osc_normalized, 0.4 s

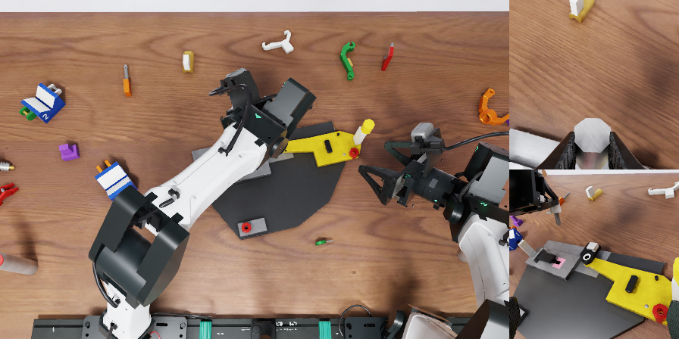R 316 -207 167, 57 75 -34, 64 -67 -38, 94. L 425 55 138, 62 32 -71, 46 -89 1, 22. Camera 41 24 908, 32 0 -95, 0 -100 0

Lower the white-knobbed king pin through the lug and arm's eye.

[-0.010, -0.001, -0.017, 0.014, -0.034, 0.016, -1.00, -0.125, -0.271, -0.109, 0.131, -0.243, -0.178, 1.00]
